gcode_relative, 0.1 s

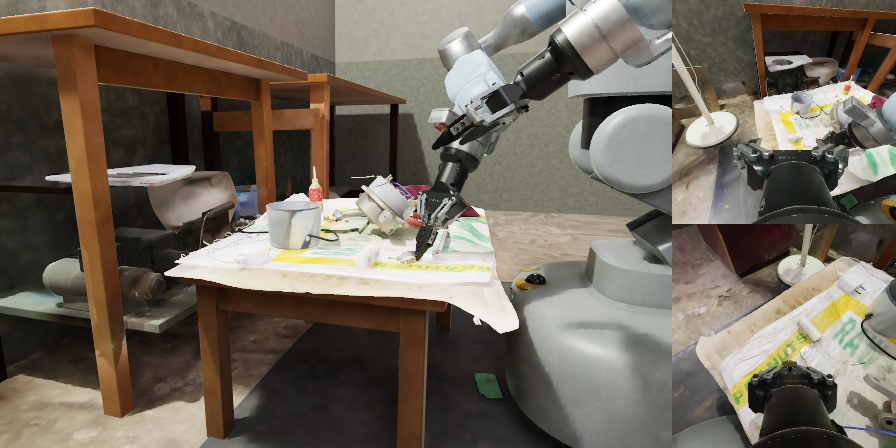R 340 218 16, 31 39 -87, 79 -61 0, 2. L 291 324 204, 77 -23 -59, -27 -96 3, 104. Camera 237 983 230, 31 -93 -20, -95 -31 -1

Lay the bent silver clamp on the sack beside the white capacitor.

T1 G91 G1 X1.3 Y-0.4 Z1.4 A0.0 B0.0 C0.0 S18.8
